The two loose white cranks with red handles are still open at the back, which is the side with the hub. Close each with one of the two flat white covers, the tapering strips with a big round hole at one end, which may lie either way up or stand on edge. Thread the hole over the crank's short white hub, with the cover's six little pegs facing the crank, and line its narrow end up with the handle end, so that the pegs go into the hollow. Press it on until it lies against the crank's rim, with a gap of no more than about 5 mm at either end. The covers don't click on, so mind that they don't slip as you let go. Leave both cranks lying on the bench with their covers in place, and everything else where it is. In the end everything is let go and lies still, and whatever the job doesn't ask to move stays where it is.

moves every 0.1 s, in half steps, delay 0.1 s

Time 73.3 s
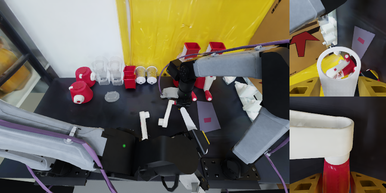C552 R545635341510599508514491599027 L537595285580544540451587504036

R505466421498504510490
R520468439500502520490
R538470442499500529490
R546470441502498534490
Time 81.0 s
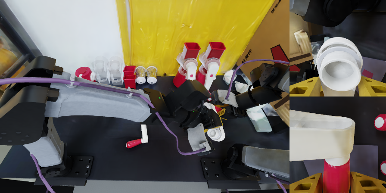C552 R573618323456588517508485599026 L556604298583555492445584500036

L501510497491518504500
L501510497494514501500
L500508500496508502500
L500508500
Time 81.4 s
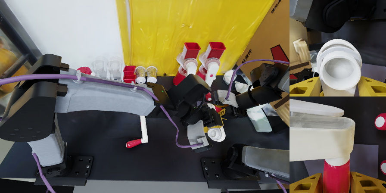C552 R573618322456588517508485599026 L557604298582555483444583501036

L500508500
L498506501
L498506501
L498506501
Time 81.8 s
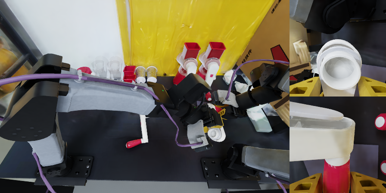C552 R573618322456588517508485599026 L557604298581555481444583502036

L498506501
L498506501
L498506501
L498506501
L498506501
L498506501
L497506499
L497506499
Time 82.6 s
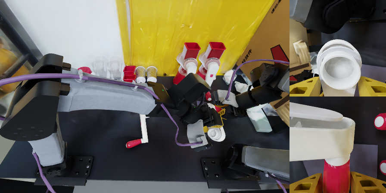C552 R573618323456588517508485599026 L557605298581555481444583502036

L497504499
L497504499
L499504498
L499504498
L497504499
L497504499
L497504499
L497504499
L499504498
L499504498
L497504499
L497504499496498502500
L497506499494498501500
L497506499494498502500
L497506499494498502500
L497506499494498502531
L497506499494498502531
L499504498496498502519
L498500494
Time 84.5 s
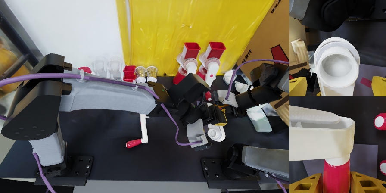C552 R573618323456588517507485599026 L557606298581556481443582500066

L499498494
L499498494
L482482499
L464470502
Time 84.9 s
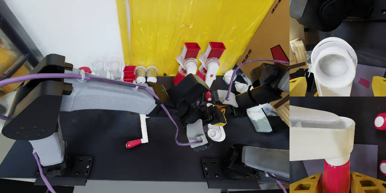C552 R573618323456588517507485599026 L556606298581556481443582498066

L443452509
L429426513502502495500
L443430509501504493500
L468440496503508492500
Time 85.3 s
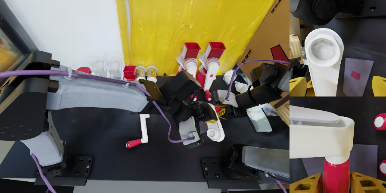C552 R573618323456588517507484599026 L549605301580558483441580496066

L486462487501510493500
L489474485501510497500
L490474487502508495500
L491472489502508495500
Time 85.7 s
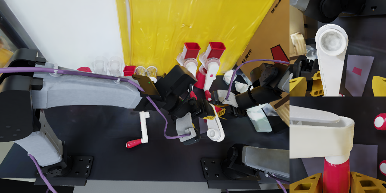C552 R573618323456588517507484599026 L547602302580557482441581496066

L493470490504506494500
L495472493502504495500
L498482496
L499494498
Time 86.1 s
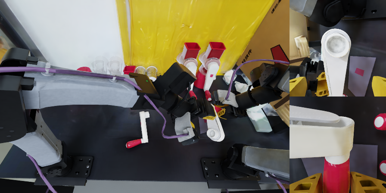C552 R573618323456588517507484599026 L546599300581556481443582498066

hold
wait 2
R472514501499500498490 L480492500
R445526504499498494490 L461484500501494502500
R437532505501496491490 L450480500499494503500
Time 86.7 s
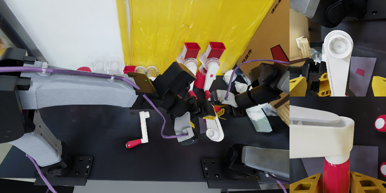C552 R571619322456588515506486599026 L545598300581556480443582498066

R438534513503502488490 L442474501499490503500
R443534524507506486490 L436478503499490503500
R442536527508506483490 L434488502498488505500
R440538532510508483490 L430488504497486508500
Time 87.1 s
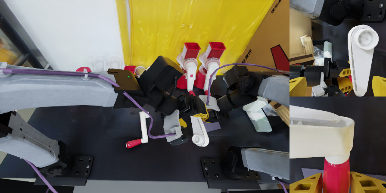C552 R557625320457590508498490599026 L536593299582555482444583497066

R439542535511510484490 L430486504497486508500
R441544536509510485490 L433490505497484508500
R459552537511512484490 L426490506496482511500
R475556539513512484490 L421490508496482511500
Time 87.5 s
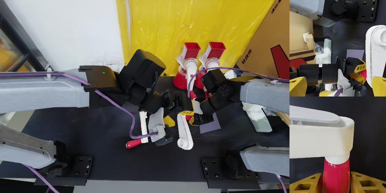C552 R546631320463593505494492599026 L525587297582554485444583496066

R489548535513510486490 L433498511496482511500
R497534534513508475490 L429496511496482511500
R501522532514506466490 L426498506495482513500
R503512532514504466490 L433504507495482513500
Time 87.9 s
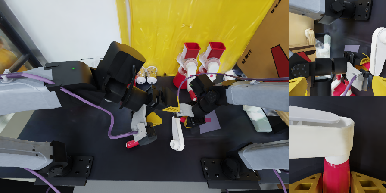C552 R544639321471596505495494600026 L514582297583555489445583493066

R506508534514506461490 L429498507495482513500
R513510529511506454490 L424500506495480513500
R514510527508506457490 L434506509493482514500
R518508523508506453490 L428502505494482511500
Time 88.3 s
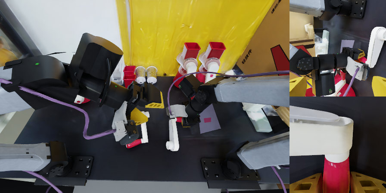C552 R543640322487599505493494600026 L504578297583555493444582489066

R523506518507506449490 L424500505493482514500
R520506517507504456490 L437504505492486512500
R522504517508504473490 L461508501494492511500
R522504515509506492490 L487510501495496509500
